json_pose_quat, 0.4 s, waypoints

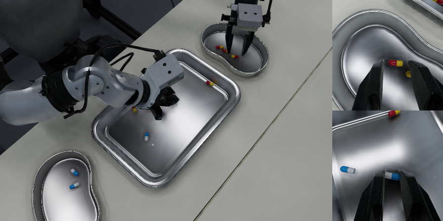R 302 64 19, 27 64 -72, 92 -38 1, 17. L 341 255 22, 31 -51 -81, -84 -54 1, 29. Camera 483 -172 549, -29 33 -90, 77 64 -1
{"right": {"position": [0.302, 0.064, 0.019], "rotation": [0.205, -0.770, -0.516, -0.315], "gripper": 0.017}, "left": {"position": [0.341, 0.255, 0.022], "rotation": [0.156, 0.834, -0.455, 0.270], "gripper": 0.029}}

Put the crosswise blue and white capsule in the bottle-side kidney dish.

{"right": {"position": [0.299, 0.065, 0.048], "rotation": [0.214, -0.770, -0.513, -0.313], "gripper": 0.010}, "left": {"position": [0.342, 0.254, 0.045], "rotation": [0.160, 0.833, -0.453, 0.274]}}
